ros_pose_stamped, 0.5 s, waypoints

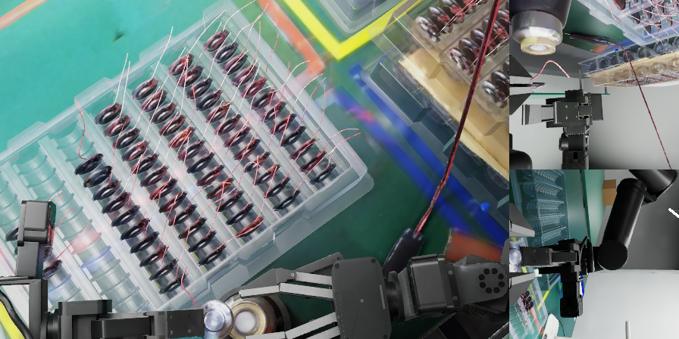R 222 5 177, 50 87 -4, 87 -50 0, 36. L 258 62 145, -54 -83 -12, -14 -5 99, 3. Camera 187 32 884, 21 -15 -97, -60 -80 0
right_pose: {position: {x: 0.2221, y: 0.0046, z: 0.1765}, orientation: {x: -0.624, y: -0.361, z: -0.600, w: 0.347}}
right_gripper: {position: 0.0365}
left_pose: {position: {x: 0.2582, y: 0.0617, z: 0.1455}, orientation: {x: 0.706, y: -0.243, z: -0.160, w: 0.645}}
left_gripper: {position: 0.0032}

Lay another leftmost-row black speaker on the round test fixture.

right_gripper: {position: 0.0375}
left_pose: {position: {x: 0.2455, y: 0.0448, z: 0.1463}, orientation: {x: 0.689, y: -0.200, z: -0.175, w: 0.674}}
left_gripper: {position: 0.0000}
